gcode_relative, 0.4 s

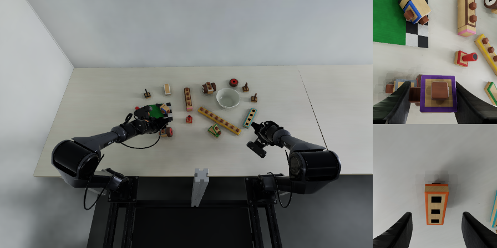R 241 -355 77, 34 -31 -89, 69 73 1, 51. L 280 146 109, 52 -35 -78, 12 -87 48, 42. Camera -170 16 934, 48 1 -88, 2 -100 0

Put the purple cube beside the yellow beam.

T1 G91 G1 X0.0 Y0.0 Z0.0 A0.0 B0.0 C0.0 S51.3
T2 G91 G1 X1.6 Y-86.6 Z-20.1 A15.7 B-10.2 C-27.0 S0.0
